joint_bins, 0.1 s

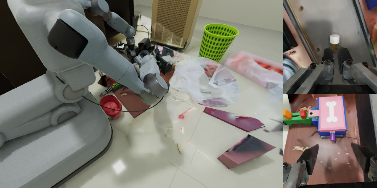R joints -23 62 -41 81 7 -26 -48, 411 57 138, -1 56 -83, 100 6 3, 61. L joints -13 -70 123 -31 -53 -27 50, 564 281 99, -8 -21 -98, -94 35 0, 7. Camera -97 -660 893, 43 53 -74, 77 -63 0

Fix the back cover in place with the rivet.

127 127 128 128 129 129 128 151 128 128 128 129 128 128 128 0
